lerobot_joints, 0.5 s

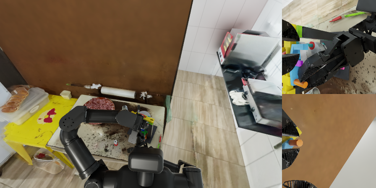R joints -23 -20 71 -105 39 26 -52, 439 85 272, 75 33 57, -25 -66 71, 24. L joints 46 143 69 -126 -11 -17 -63, 401 15 323, 48 -16 -86, 33 94 1, 25. Camera -121 26 1207, 68 1 -73, 4 -100 2
{"right_j1.pos": -22.8, "right_j2.pos": -20.4, "right_j3.pos": 71.3, "right_j4.pos": -104.9, "right_j5.pos": 39.3, "right_j6.pos": 26.4, "right_j7.pos": -51.5, "right_grip.pos": 22, "left_j1.pos": 46.2, "left_j2.pos": 143.2, "left_j3.pos": 69.0, "left_j4.pos": -126.1, "left_j5.pos": -11.1, "left_j6.pos": -17.1, "left_j7.pos": -62.8, "left_grip.pos": 24}

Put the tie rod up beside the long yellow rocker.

{"right_j1.pos": -21.8, "right_j2.pos": -21.2, "right_j3.pos": 72.1, "right_j4.pos": -105.2, "right_j5.pos": 39.6, "right_j6.pos": 25.9, "right_j7.pos": -52.9, "right_grip.pos": 23, "left_j1.pos": 46.2, "left_j2.pos": 143.2, "left_j3.pos": 69.0, "left_j4.pos": -126.1, "left_j5.pos": -11.1, "left_j6.pos": -17.1, "left_j7.pos": -62.8, "left_grip.pos": 24}
